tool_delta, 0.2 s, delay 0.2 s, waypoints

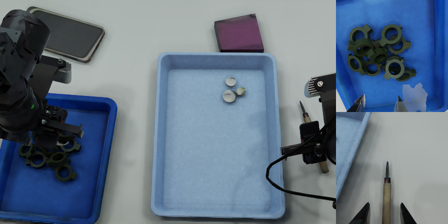R 207 815 393, -14 73 67, 98 1 20, 31. L -216 770 353, 1 100 1, 96 -1 -27, 37. Camera 860, -3 89 46, 100 3 0

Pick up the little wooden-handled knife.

R501500500500501500499 L499498504501496500499
